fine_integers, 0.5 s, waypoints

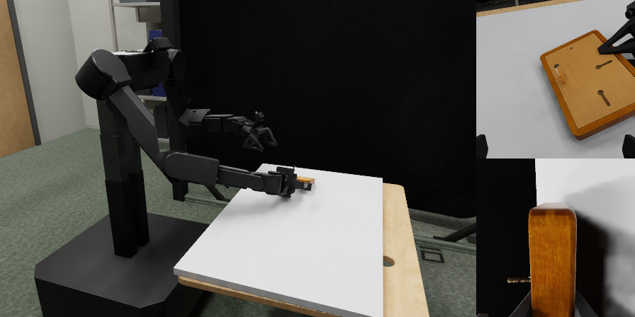R 567 87 41, 26 92 -30, -2 -31 -95, 21. L 424 240 115, 86 -35 -38, -38 -92 1, 89. Camera 784 -1146 581, -31 89 -34, 94 33 0
56716,8729,4134,-18710,1937,-2324,2108,42440,24019,11472,23926,-4673,16076,8934

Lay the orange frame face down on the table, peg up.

56971,8607,4134,-18751,2042,-2354,5632,42470,23989,11463,23929,-4733,16102,9044
